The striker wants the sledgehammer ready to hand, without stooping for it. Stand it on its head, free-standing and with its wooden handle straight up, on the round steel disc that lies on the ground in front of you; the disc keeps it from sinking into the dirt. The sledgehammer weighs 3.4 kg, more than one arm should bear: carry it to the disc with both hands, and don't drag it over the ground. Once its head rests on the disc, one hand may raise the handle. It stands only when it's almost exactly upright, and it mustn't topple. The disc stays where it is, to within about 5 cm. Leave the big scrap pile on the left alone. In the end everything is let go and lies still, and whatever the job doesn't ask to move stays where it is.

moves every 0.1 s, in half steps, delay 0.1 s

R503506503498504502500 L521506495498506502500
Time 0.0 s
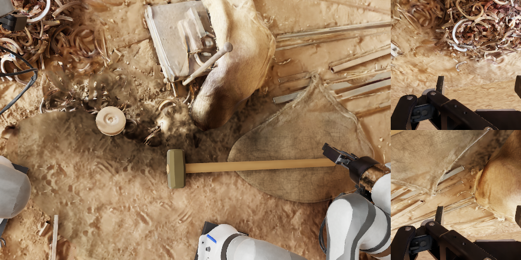C567 R681695268515588545405502530088e618651132 L468694336516587546404502528087e437653188

R506514509497508503500 L541510491499510504500
R512524516493514506500 L576522483497516507500
R515528521493518506500 L592528479496522511500
R517536521492522508500 L611534473495526513500
R517540521492524508500 L618534469495526513500
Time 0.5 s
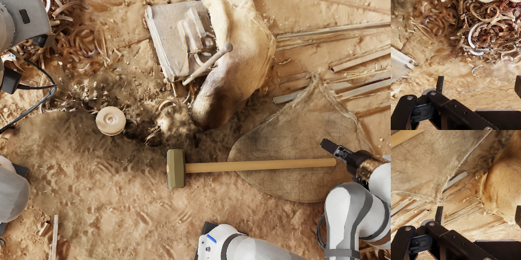C567 R683700271516591539409499541088e619645138 L484699331516590542409496542087e433651191

R517542519490526508500 L621538463496528511500
R514542517490526510500 L618540461496528511500
R511544514490524510500 L614544460496526511500
R511544512492524510500 L616544458495524513500
R510546508492524508495 L613546456494524512495
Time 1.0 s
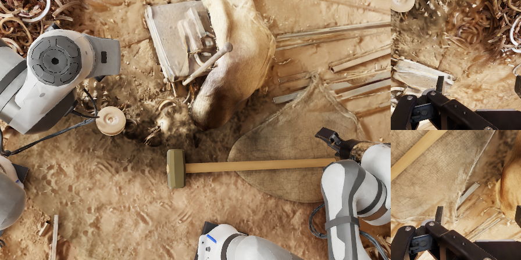C567 R686711274515595528419496559088e620636151 L511708322515592535423489563087e431643202

R510548506492524508495 L612546452494526512495
R507550505490524508495 L609550449496526511495
R505550503490524510500 L609550447496524511500
R504550499492526510500 L605550446496522511500
R505552497492526508500 L602552444496522511500
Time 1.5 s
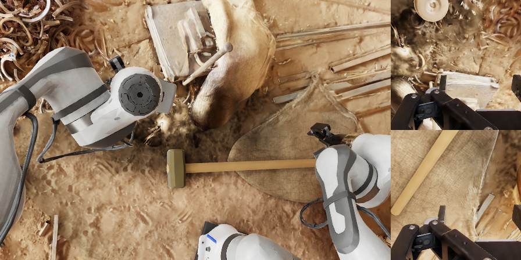C567 R688725275511598515437495578082e623630165 L543722307512596527444484581081e443631220

R503554493490524508500 L601554440496522511500
R501556494490524510500 L601556438496522511500
R500554490492524510500 L597558437496520511500
R499554488492524508500 L596560435498520509500
R496556484492524508495 L592560434498520509495
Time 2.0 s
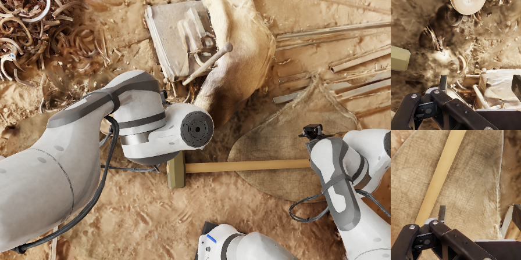C567 R689740272505600504457498590082e628626176 L568737290507597522464482591081e462626237

R496558484492522508495 L591562432498518509495
R494560481492522508495 L589562431498518509500
R493560479492524508500 L586562427498518509500
R492560475492524510500 L582564426498516509500
R492560473492522510500 L581564424498516511500
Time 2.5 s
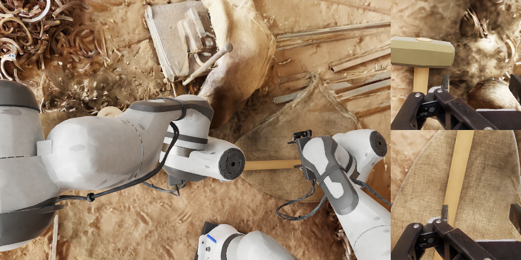C567 R687755266496600496478504597076e634625186 L591754271503598518482483597076e485631257

R490554476494520508500 L573558432500514508500
R491548479493518506500 L565552440499512506500
R494536483495514505500 L545536455501508504500
R497528486497510505500 L535530465501506504500
R498516492498506502500 L522518481500504502495
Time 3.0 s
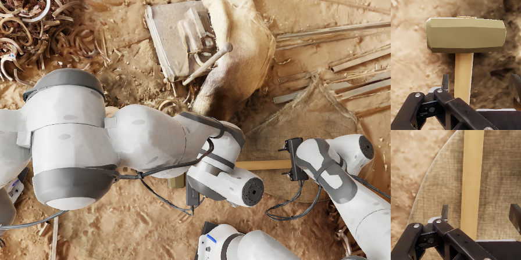C567 R685767260489599490493509599076e640625193 L606767254499599516494484598076e505643267

R497512495498504500500 L515514486500502502495
R498506498 L505506495
L503502497
hold
hold
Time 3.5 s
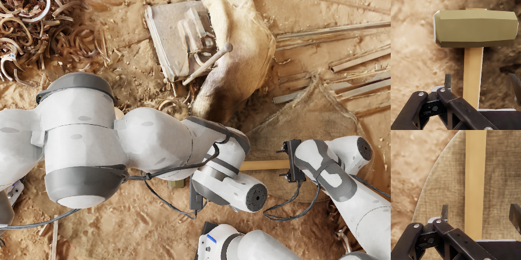C567 R684769259488599490496510599076e642625195 L609770252499599516496484599071e508646267

hold
hold
R500518500500500500492 L501518504
R500536502500500500492 L504536507
R498562500500500500489 L505562511500500498492
R496572499 L507572513499498496492
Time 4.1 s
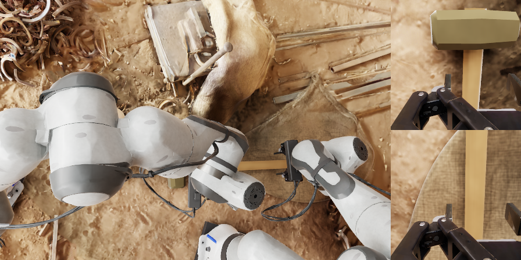C567 R684774259488599490496510599068e645625198 L609775253498599517496483599070e510649267

R493564497502498498492 L503566512500498498490
R495554497 L502554510
R496534499500500500492 L503534505500500500491
R498526498 L505526503
R500512502500500500460 L502514502500500498460
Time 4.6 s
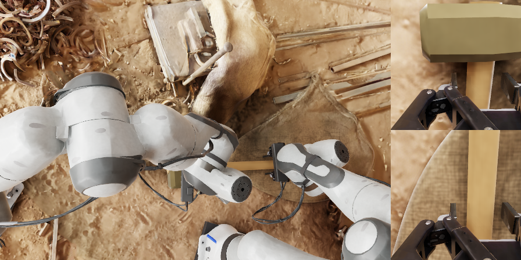C567 R683788258488599490495510599057e653628209 L609789256499599516495484599056e516655270

R500506500500500500460 L502506502502500498460
R500502498500500500460 L500500500502500500460
R500504490498502500460 L500500500500500500460
R499506496500500500467 L500500500500500500466
R499506496500500500468 L500500500500500500466
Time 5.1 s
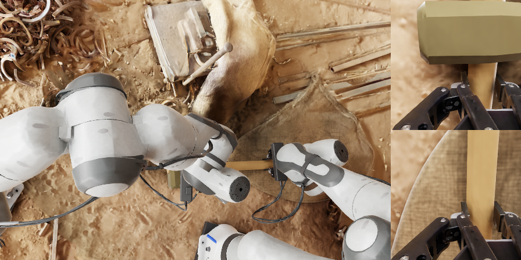C567 R683789259489599490495509599033e654629210 L609790256499599517495483598034e517656270

R499504496500500500468 L500500500500500500466
R499504496
R499504496
R499504496
R499504496
R499504496
R499504496
R499504496
R499504496
R499504496
R499504496
R499504496
R499504496
R498498498 L500494500
R498490498 L500488500
R494474501500500498490 L496474501500498498490
R491456506499498496490 L495460503499498496490
R487434517501496494490 L491442506501496494490
R489424523501494494490 L490430510502494491490
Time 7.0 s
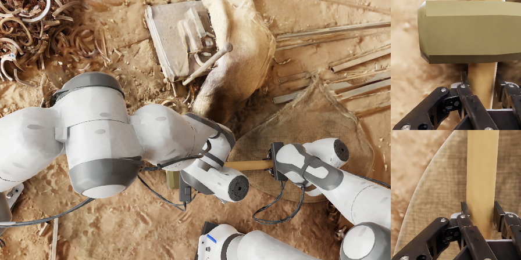C567 R681784259490599490494510599033e650627206 L608788256500599516494485599034e514653269

R481418527501492494490 L486426509502492491490
R478416530500492492490 L484424510502492491490
R477412534502490491490 L483424514504490491490
R477414536502490491490 L482426512504490489490
R478426530501492494490 L484436510502492491490
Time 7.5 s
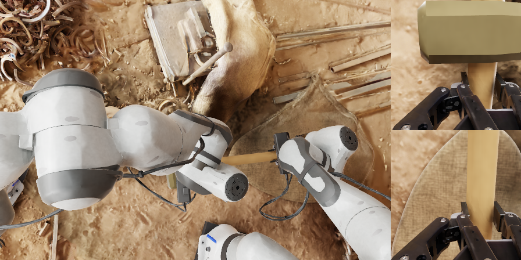C567 R676767266497599490488509599033e638625193 L604775258504599516487484598034e505643267

R481434527501494494490 L488442511502494491490
R488448521501496496490 L494452510503494493490
R492458518501496496490 L497460507503496493490
R498474509 L503472503
R503484505 L505478503
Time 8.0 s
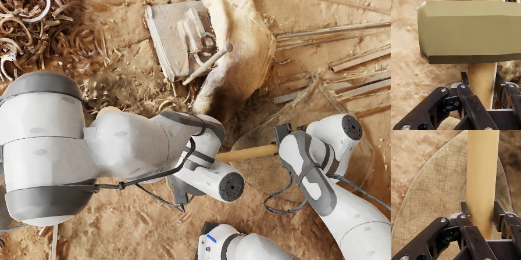C567 R671754272502600491483510598033e631625185 L599765259509598517480485597034e496636262

R507488503 L509480502
R507488503 L509480502
R507486505 L509480502
R505488503 L507480503
R503494503 L504484501
L502492500
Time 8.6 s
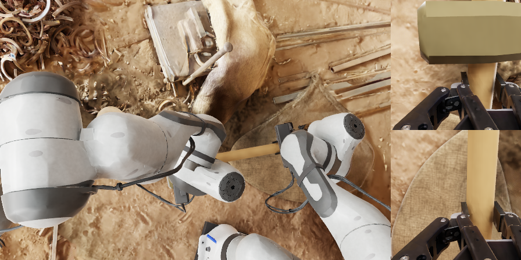C567 R671752272503600491483509598033e631625184 L600763260510598518480484597034e494636262

L502496500
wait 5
R497492503 L500494500500498500490
R494486508500498498490 L496490501
R485468514501496496490 L491480504502494498490
R477458517501494496490 L485474505501494496490
R469442525501492494490 L479462507502492491490
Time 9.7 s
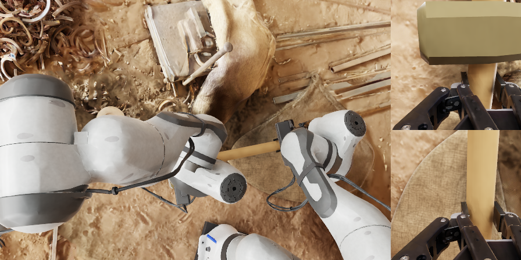C567 R670749275505600492480509598033e630625183 L599760260510598519477484596034e491634260

R464434531500492492490 L476456510502490491490
R457422538502490489490 L472450514502488489490
R455418539502488489490 L472448514502488489490
R452418542502488489490 L472448514502488489490
R452420543502486491490 L471450517504488489490
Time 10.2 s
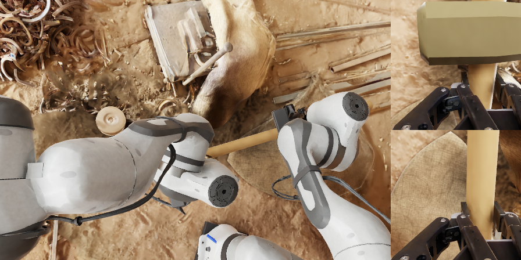C567 R660730284514599495471509595033e625626177 L592747263516596523466484592034e478628249

R450420544502486489490 L473452518504488489490
R448420544504486489490 L473452516504486489490
R447422547504486489490 L472454521504486489490
R445426547504486491490 L472456521504486489490
R443430548504484489490 L472458523506486488490
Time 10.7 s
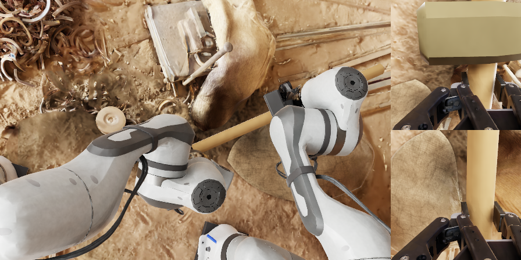C567 R647710296523597501459508591033e624627177 L584735267522593529452484586034e463626237

R441430548506484488490 L474460522506484488490
R439432548506484488490 L474462522506484488490
R438434551506484488490 L473462525506484488490
R434436552506482488490 L473466527508482488490
R432440552508482488490 L474468528508482488490
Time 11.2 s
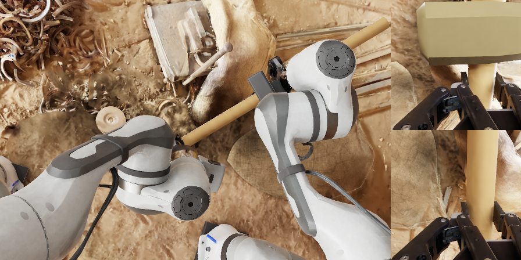C567 R631693309532594511447508584033e625626183 L577726272525589538438485577034e451627226

R429444551508482488490 L474474528510482488490
R427446551510480490490 L473476533510482488490
R424450552510480490490 L471480535511480487490
R424454552510478490490 L473482535511480487490
R420460553510476490490 L473488537512478489490
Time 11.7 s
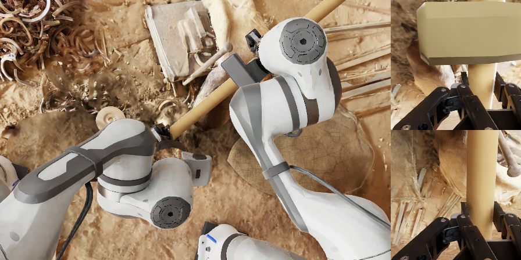C567 R614681321537590523434507575033e626626191 L569721278526583549425486565034e443631217

R417466551510476490490 L472492539512476489490
R415472550512476489490 L470498540512476489490
R412476548514476489490 L468502542514476491490
R410486545514474491490 L469510544514474491490
R408490545514472491490 L469516544514472491490
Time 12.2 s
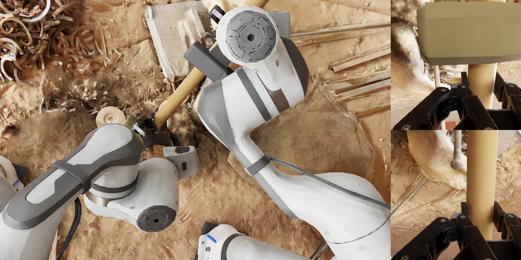C567 R588673334536583542418507557033e628627205 L559722288519575563410487542034e442637205

R407500541515472493490 L469524546515472493490
R406506539515470493490 L467530546515472493490
R407518535515470495490 L467540546515470495490
R407526531515470495490 L467546546515470495490
R412538526515470495490 L467556546515470495490
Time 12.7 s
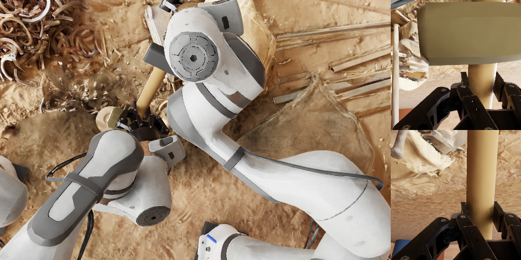C567 R564677344527575560406506534033e628630217 L549732298504565575402488515034e453643196

R417544521517470494490 L469564544515472495490
R425556513516472496490 L473572537514474497490
R432562509514474497490 L475576534514474497490
R450564505512478497490 L483572526510480498490
R459562501510482498490 L488566521510482498490
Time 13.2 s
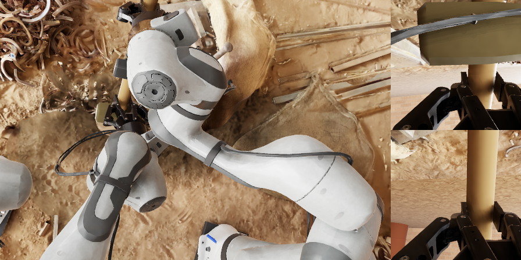C567 R543692348512567573401505511033e627634224 L541753306486556581401490490034e475651190

R474550495508488498490 L495552513506488499490
R480542494506490499490 L498542509506492499490e546524502
R488530494506494499490 L497528507504496499490
R488522494504494499490 L499520506502496498490
R491518496 L503512505
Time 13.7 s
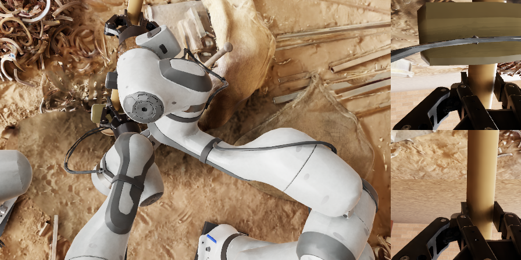C567 R538705347505564577400504504033e626636228 L539768308479552583402490482034e490659189

R493516497 L501510506
R493514497 L501508504
R493512497 L501506504
R495508497 L503502503
R495506497 L503500503
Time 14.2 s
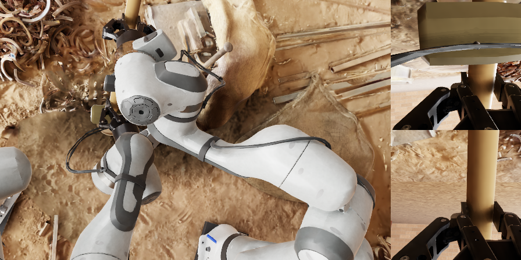C567 R538710347505564577400504503033e626637229 L539773308479552583402490481034e494662189

R495508495 L503504503
R492510494 L500506502
R492510492 L500506502
R491508488 L500506502
R491508488 L502506502
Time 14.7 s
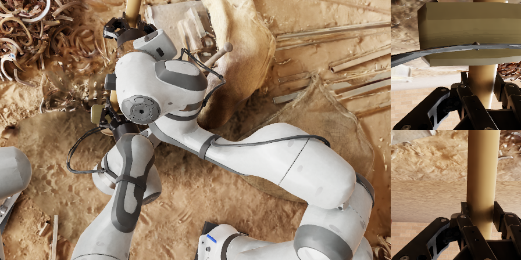C567 R539711348505563578400504503033e626637230 L539773309479551583402490481034e494664189

R491508488 L502506502
R491508488 L502506502
R491506488 L502506502
R491506488 L502506502
R491506488 L502506502
R491506488 L502506502
R491506488 L502506502
R491506488 L502506502
R491506488 L502506502
R491506488 L502506502
R491506488 L500502500498500498540
R491506488 L500500500500500500540
R491506488 L500500498500500500540
R495508487 L503500493498500498540
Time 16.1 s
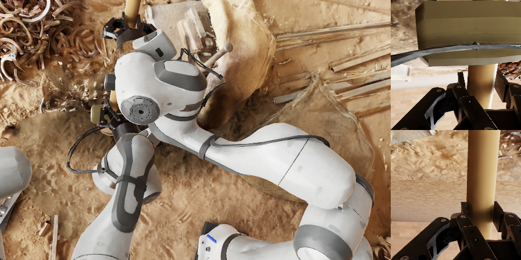C567 R538711348505563578400504503033e626637230 L539773309478550584402490481046e494664188

R495508489 L504490481498500498536
R495508489 L505482468498502500527
R498504482502500500490 L498464445504508509518
R498498474506500499490 L489452433509512514509
R499486451512500499490 L473440424515518521500
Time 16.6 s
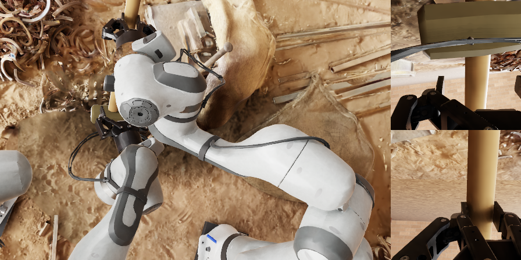C567 R538710347505562579400505503033e626636228 L539768302479545587402485484087e486663185

R500478436516500500490 L461438425516522527500
R504472415525500501490 L450444431518522527500
R503470403529498502490 L448450434518520527500
R503474397531498501490 L447456436519520529500
R506480398529500502490 L446460434517522529500
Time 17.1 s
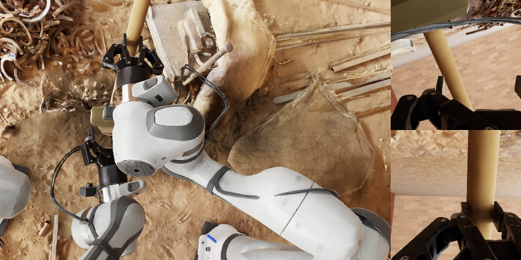C567 R538701329505544590400503503033e624629209 L530752284488522597407463497087e456659181

R506488400529500502490 L446464434517522529500
R503492397529500502490 L446466432517522531500e404468548
R506500408525500501490 L453474439514518528500e429472547
R505506421521500501490 L459482446512514524500
R504512446515500501490 L470492466506508517500
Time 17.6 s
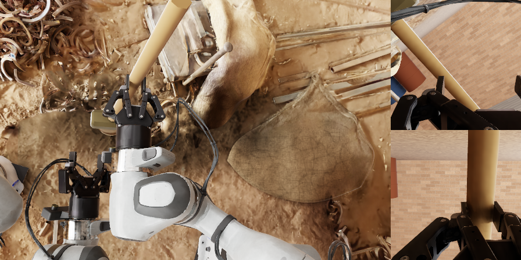C567 R539695304504518598400501504033e623626185 L518742267504502600420440505087e432654189

R505514458511500502490 L480498476503506512500
R502516471 L490504490500502508500
R501516479502498500490 L493506497
R502516491 L497508503
R501516496 L497508503
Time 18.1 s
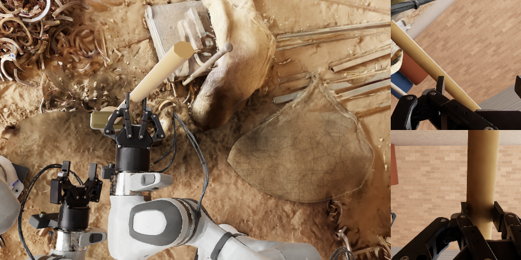C567 R540695296504509600400500504033e624627178 L515740262508497600424435504087e428652192

R502516500 L498508502
R502516500 L498506502
R502516500 L498504502
R502516500
R502516500
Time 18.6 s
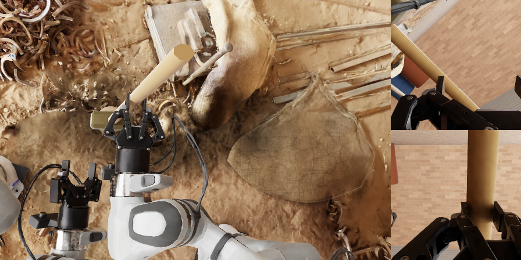C567 R540695295504509600400500504033e624627178 L515741262508499600425434505087e429651193

R502516500
R502516500
R502516500
R502516500
R502516500
R502516500
R502510500496500501540
R502506500496500501540
R502506500496500501540
